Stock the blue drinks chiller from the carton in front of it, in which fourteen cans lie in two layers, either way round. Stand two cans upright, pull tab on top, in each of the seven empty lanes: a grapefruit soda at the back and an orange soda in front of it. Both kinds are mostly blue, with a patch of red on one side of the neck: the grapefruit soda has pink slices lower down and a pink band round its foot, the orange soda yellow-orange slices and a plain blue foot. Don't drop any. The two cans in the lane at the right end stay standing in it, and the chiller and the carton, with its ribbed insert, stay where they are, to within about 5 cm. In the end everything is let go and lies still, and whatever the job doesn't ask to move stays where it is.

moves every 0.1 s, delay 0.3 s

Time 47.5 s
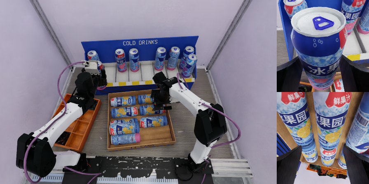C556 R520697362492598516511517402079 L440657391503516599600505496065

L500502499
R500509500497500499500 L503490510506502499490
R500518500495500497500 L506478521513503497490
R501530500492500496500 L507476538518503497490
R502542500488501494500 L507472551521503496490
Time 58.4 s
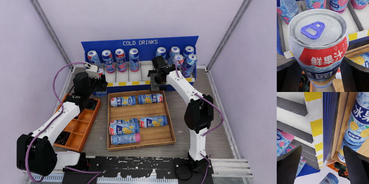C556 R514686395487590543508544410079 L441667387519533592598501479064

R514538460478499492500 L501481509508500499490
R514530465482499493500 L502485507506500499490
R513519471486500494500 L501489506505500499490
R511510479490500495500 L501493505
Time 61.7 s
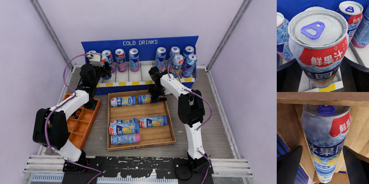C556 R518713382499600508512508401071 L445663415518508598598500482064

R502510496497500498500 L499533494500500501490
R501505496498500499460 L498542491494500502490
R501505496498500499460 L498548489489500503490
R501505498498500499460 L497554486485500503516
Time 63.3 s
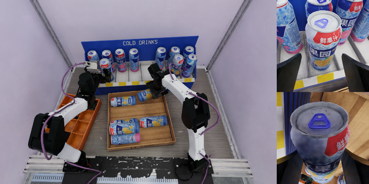C556 R516699384499594533546530417065 L441665404516507598598492484079

R465420523548460492490 L474514446463491479500
R464415523550461492490 L474516446464491479500
R463409524552462493490 L474518448464491479500
R462404523554463494490 L477524455468492483500
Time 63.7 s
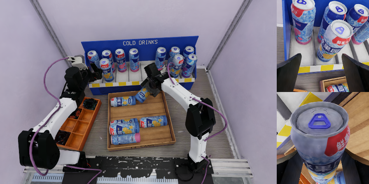C556 R509691385490584554578540452065 L431653397508517598597475496079

R462399522556463495490 L481526463472494486500
R462397518557464496490 L493541471474498490500
R461394515558463497490 L501551477475501493500
R461398511556466499490 L507558481476502495500
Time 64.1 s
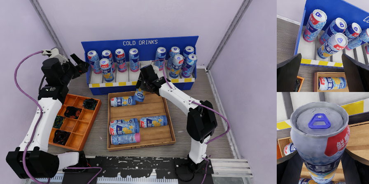C556 R501686388476569569594535497065 L419636388501522597591459509079

R462401508554468500490 L508558483477503496500
R467406507547474504490 L507554484479503497500
R472409505540479506490 L507552485480503497500
R479412505533486510490 L506550486481502497500
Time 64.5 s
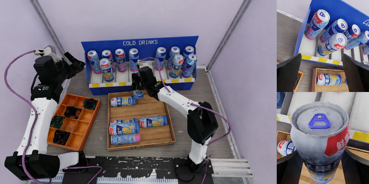C556 R493681391460552575591516538065 L416634386499526596588455513079

R484417505528490512490 L504546487483501498500
R487421504524493514490 L503537489486501498500
R489423503522494515490 L502524492490501499500
R489424503521495515490 L502513495494500499500
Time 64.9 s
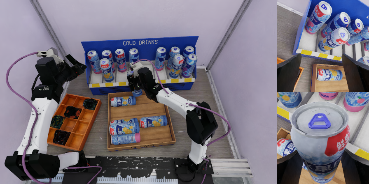C556 R488677392449542575583500556065 L418641384501535594588454516079

R490424502521496515490 L501507498496500500500
R491426503520496515490 L500504500
R492430502518497515490 L499501501
R494438503516498513490 L498499502
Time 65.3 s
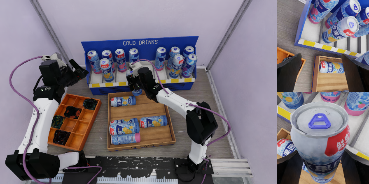C556 R487676392447541575581499558065 L418647382502542591587455519079

R495452504513500511490 L499497502
R496470506509500508490 L499495502
R496487506505501505490 L499495502
R497497505502501502490 L498495502
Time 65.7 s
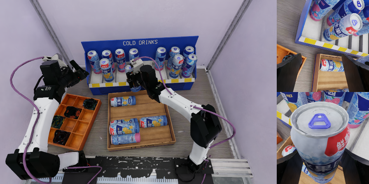C556 R486664391442529576580499561065 L418648381502545589587455520079

R498501504 L498495501
R499503504 L499494501
R499504503 L500494501
R499505503 L500494501
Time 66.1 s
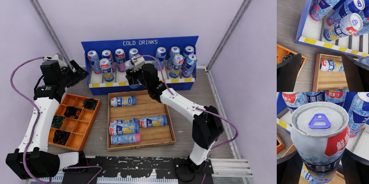C556 R485657392441520578579499561065 L418649381502545589587455520079

R499505503 L500496501
R499505503 L499498500
R499505502
R499504502
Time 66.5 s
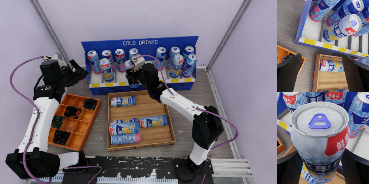C556 R485657392441520578579499561065 L418648381502544590587455520079

R499502502
hold
R500497501
R500496500
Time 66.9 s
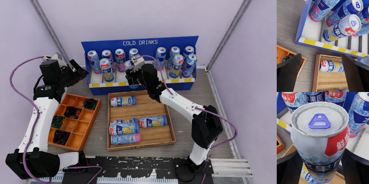C556 R484659392441521578579499561065 L418648381502544590587455520079

R500496500
R500496500
R501496500
R501496501
R501498500
hold
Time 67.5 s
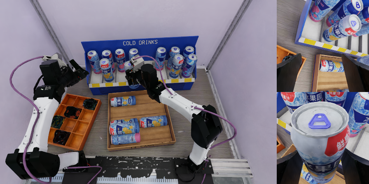C556 R484659393441521578579499561065 L418648381502544590587455520079

hold
hold
R494490508505500505490
R487479517511500509490
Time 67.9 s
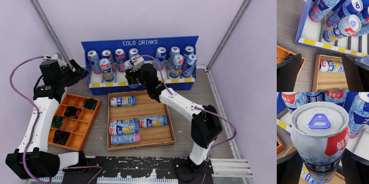C556 R484658393441520578580499561065 L418647382502544590587455519079

R476483530513500511490
R468490539513500511490
R463500546511500510490
R461507548509499508490
R466510542507499506490
R471509535506499505490
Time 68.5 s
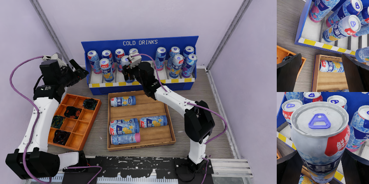C556 R476656403440507580580499560065 L418647382502544590587455519079

R483519520504499503490
R492528509503499503490
R498531501502499501490
R500534498500499500490
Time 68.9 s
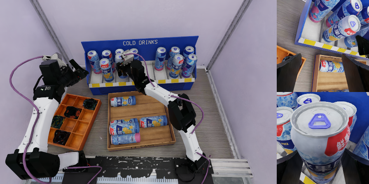C556 R467663415440503580580500560065 L418647382502543590587455519079

R502549497495499496490
R503564496490499492490
R504574493486499489516
R506580491484499487516
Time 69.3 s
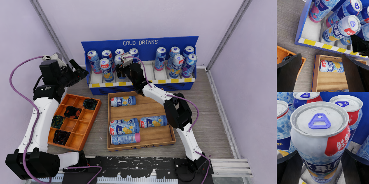C556 R465669417440501580580500560065 L418647382502543590587455519079

R509564488486499489515
R511554485488499490500
R519555475487499488500
R526551465486499486500
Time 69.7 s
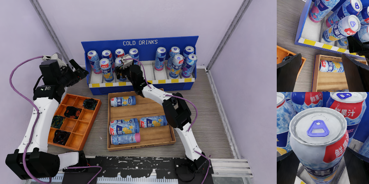C556 R465671417440500580580500560079 L418647382502543590587455519079

R531550452483496480500
R531550443481494475500
R525550437479490468500
R519558432476487462500
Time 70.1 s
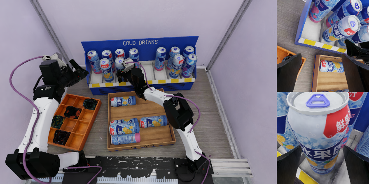C556 R468676412440504580580500560079 L418647382502543590587455519079

R515564425474484456500
R516569419472482453500
R518568416472480451500
R521560414473479451500
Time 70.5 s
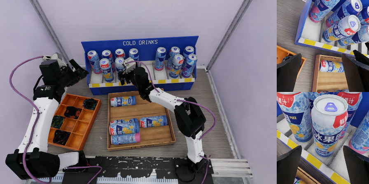C556 R472667400437513577577492564079 L418647382502543590587455519079

R526557411473478450500
R531560406472477448500
R537563402471476446500
R543565399470476444500
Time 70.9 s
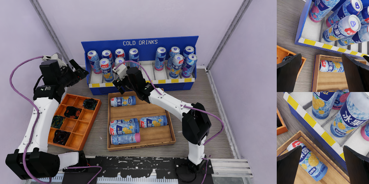C556 R470669383435541564562479576079 L418647382502544590587455519079

R548565399470476442500
R551568400470475440500
R548573403472475440500
R547572406475475441500
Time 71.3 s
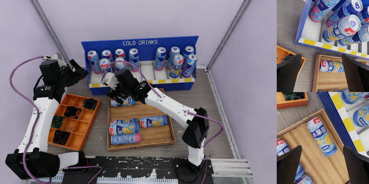C556 R468666359440567543534473590079 L418647382502544590587455519079

R541564420479479449500
R537553433483482456500
R540545456486488464500
R544540472489493469500
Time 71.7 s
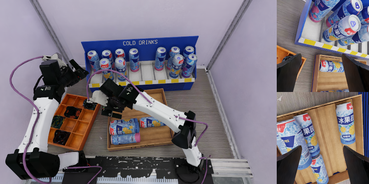C556 R465672339454586523508478597079 L418647382502544590587455519079

R547537482490496471500
R545536485490498473500
R543535485490498474500
R542535486490498475500
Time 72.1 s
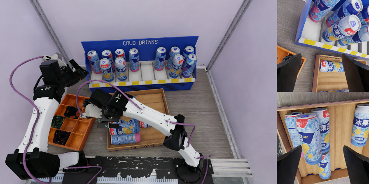C556 R464675328463592515494482598079 L418647382502544590587455519079

R539533486491498476500
R537527487492499479500
R533520487493499482500
R528511490495500487500
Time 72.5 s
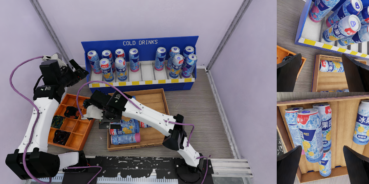C556 R466678328468594513492484598079 L418647382502544590587455519079

R521503492496500491500
R515500494497500494500
R510497496498500496500
R505497497
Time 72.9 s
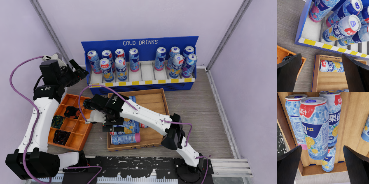C556 R472685325481598508489490599079 L418647382502544590587455519079

R501496499
R498496501
R496496502
R495496502
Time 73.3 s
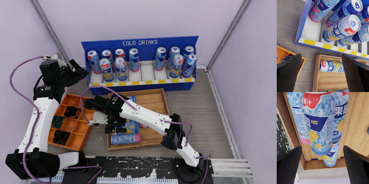C556 R475685324486599505489493599079 L418647382502544590587455519079

R496497502
R498499501
hold
R499502500
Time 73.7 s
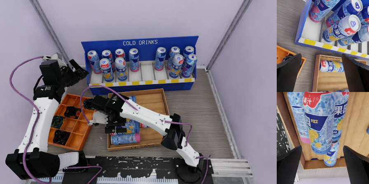C556 R475684324485599506489492599079 L418647382502544590587455519079

hold
hold
hold
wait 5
R501502500
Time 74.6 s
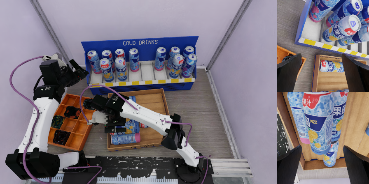C556 R474683324484599506489492599079 L418647382502544590587455519079

R501502500
R501501500
R501501499
R501508499499500498500
R501514499498500496500
R503528498497500492500
R503539497496500489500
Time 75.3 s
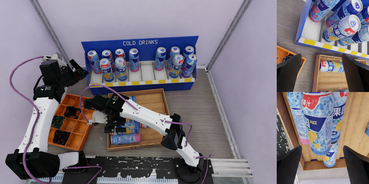C556 R474684324484599506489492599079 L418647382502544590587455519079

R503543497495500488500
R502540498496500489500
R501532499497500491500
R502525499497500493500
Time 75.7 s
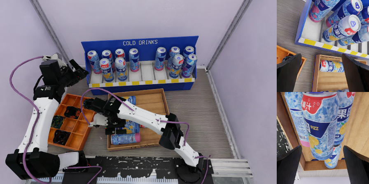C556 R475692324492600503488496599079 L418647382502544590587455519079

R500518500498500495491
R498513501499500497491
R498506501499500499494
R498503501
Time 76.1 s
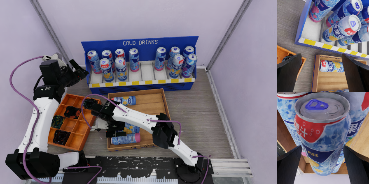C556 R476703323502600499488502599078 L418647382502544590587455519079

R498503500499500500460
R497503500499500500460
R497503498499500500460
R498503498499500500460
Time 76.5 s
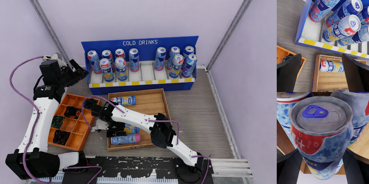C556 R476705324504600499488501599064 L418647382502544590587455519079

R495481501502500506460
R493458504505501512490
R488448515509506519490
R483438526512511527490
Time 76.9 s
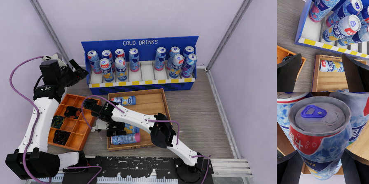C556 R476705324504600499488501599065 L418647382502544590587455519079

R483424545517517537490
R488413561520522543490
R497408575523527547490
R502407581524529550490
R506410580525530551490
R506410580526529552490
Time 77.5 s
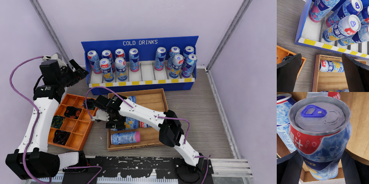C556 R475694337479597512507490599065 L418647382502544590587455519079

R507407580528529554490
R508400582530529556490
R511394579533527557490
R513386577535526558490
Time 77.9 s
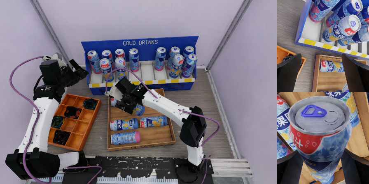C556 R485685358458583536542482589065 L418647382502544590587455519079

R517387571536524555490
R521388565537522552490
R519402554533518543490
R516414543529514534490
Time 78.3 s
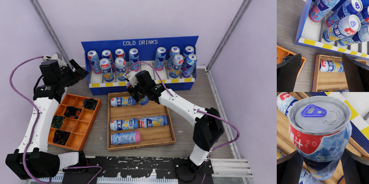C556 R496679378451561562572487569065 L418647382502544590587455519079

R506415529526508527490
R497414519525504523490
R491415512524501520490
R491419509523500518490
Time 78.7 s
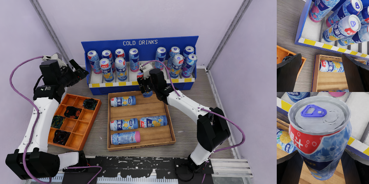C556 R505678389454547576584496554065 L418647382502544590587455519079

R492421508522500516490
R492423507522500516490
R493424507521500515490
R493427506521500514490
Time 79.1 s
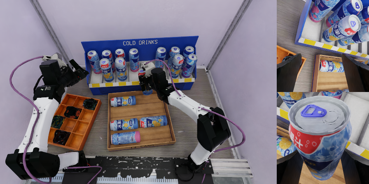C556 R505676391454542578586498552065 L418647382502544590587455519079

R494437506519499512490
R494452507515499510490
R493470507510499506490
R494486506506500504490
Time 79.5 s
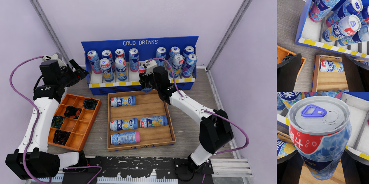C556 R505667392452533581586499551065 L418647382502544590587455519079

R496494505503500502490
R496496505
R497498504
R498501504
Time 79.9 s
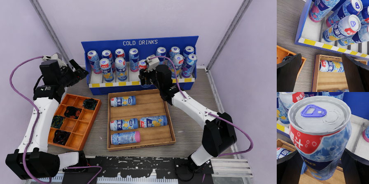C556 R504658392450522584586500551065 L418647382502544590587455519079

R498502503
R499503503
R499503502
R500504502
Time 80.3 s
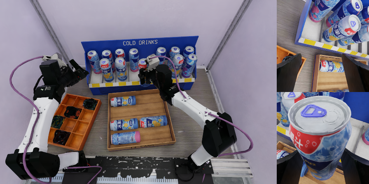C556 R503657393450520584586500551065 L418647382502544590587455519079

R500503501
hold
hold
hold
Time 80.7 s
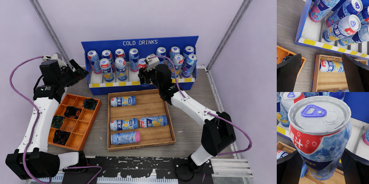C556 R503657393450520584586500551065 L418647382502544590587455519079

hold
R494490509506500503490
R489481518511500506490
R480484530513499507490
R475490538513499507490
R470499545511499506490
R468505548509499505490
